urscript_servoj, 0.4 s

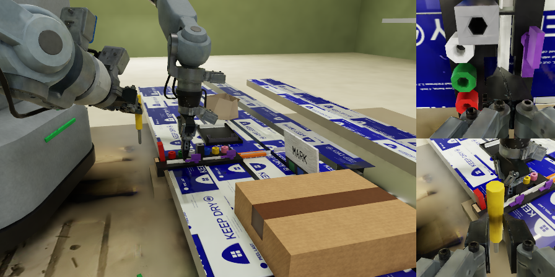R joints -73 17 -14 116 29 10 -22, 237 -85 277, 23 84 -49, 97 -26 0, 13. L joints 9 -56 70 -91 -147 8 -62, 320 89 98, -9 -4 -100, 26 -97 2, 0. Camera 379 -722 448, 1 94 -34, 100 -1 0
servoj([-1.2767, 0.2918, -0.2504, 2.0249, 0.5080, 0.1741, -0.3916]) # right
rq_move(223) # right
servoj([0.1567, -0.9757, 1.2150, -1.5948, -2.5649, 0.1332, -1.0873]) # left
rq_move(254) # left

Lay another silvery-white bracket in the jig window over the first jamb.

rq_move(255) # right
servoj([0.1567, -0.9742, 1.2150, -1.5958, -2.5649, 0.1329, -1.0873]) # left
rq_move(230) # left
